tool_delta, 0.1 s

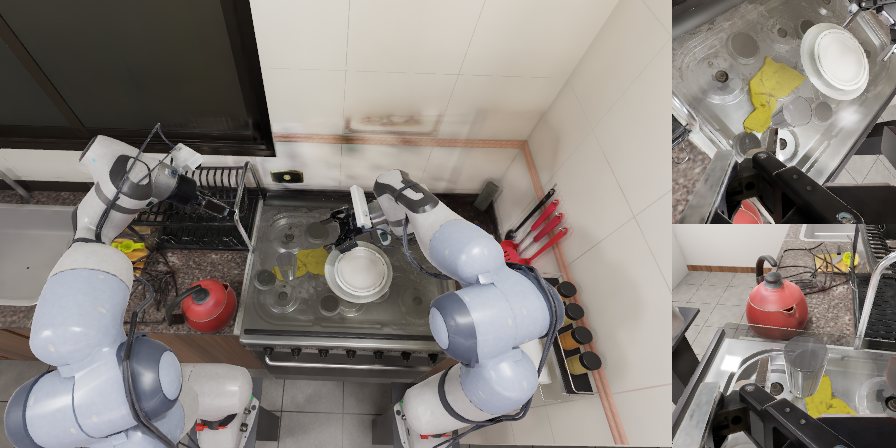R -19 952 542, -88 45 -14, -14 4 99, 88. L -279 815 545, 63 77 10, 63 -43 -65, 80. Camera 1251, 2 85 53, 100 -3 0

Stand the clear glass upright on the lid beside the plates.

done
